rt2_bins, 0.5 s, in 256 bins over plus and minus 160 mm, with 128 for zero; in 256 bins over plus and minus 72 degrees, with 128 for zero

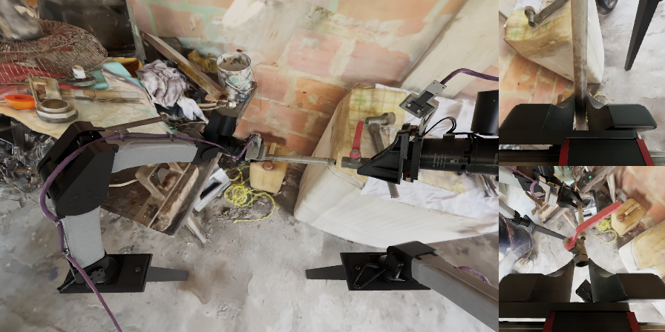R 188 -264 217, 46 69 -55, 62 -70 -36, 29. L 328 -59 47, -5 -92 -38, -87 23 -43, 19. Camera -24 -1 567, 52 -1 -85, -1 -100 0

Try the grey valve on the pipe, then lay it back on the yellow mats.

0 136 128 116 130 128 129 255 128 128 128 128 128 128 255
